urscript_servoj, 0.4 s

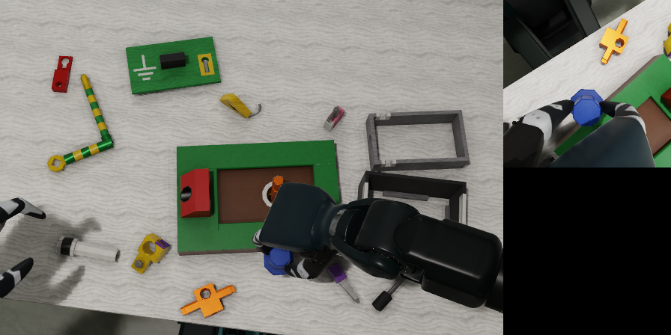R joints -88 -39 87 -9 3 1 32, 381 -12 117, -22 17 -96, 52 85 3, 26, tips -6 70 200, 0 113 197, -12 80 139, -35 88 135, -57 99 133. L joints -61 102 -82 -38 -1 0 26, 346 281 224, 20 -60 -78, 91 -18 37, 48, tips -16 72 180, -7 172 173, 5 111 123, 28 117 119, 51 127 115. Camera 196 -3 1006, 33 5 -94, 14 -99 0
servoj([-1.5341, -0.6852, 1.5141, -0.1575, 0.0471, 0.0220, 0.5540]) # right
rq_move(185) # right
set_thumb([-0.006, 0.070, 0.200]) # right
set_index([0.000, 0.113, 0.197]) # right
set_middle([-0.012, 0.080, 0.139]) # right
set_ring([-0.035, 0.088, 0.135]) # right
set_little([-0.057, 0.099, 0.133]) # right
servoj([-1.0566, 1.7858, -1.4347, -0.6572, -0.0102, -0.0054, 0.4460]) # left
rq_move(128) # left
set_thumb([-0.016, 0.072, 0.180]) # left
set_index([-0.007, 0.172, 0.173]) # left
set_middle([0.005, 0.111, 0.123]) # left
set_ring([0.028, 0.117, 0.119]) # left
set_little([0.051, 0.127, 0.115]) # left

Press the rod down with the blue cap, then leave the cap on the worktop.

servoj([-1.4488, -0.6603, 1.5456, -0.1584, 0.0024, 0.0207, 0.5333]) # right
rq_move(255) # right
rq_move(114) # left
set_index([-0.007, 0.171, 0.173]) # left
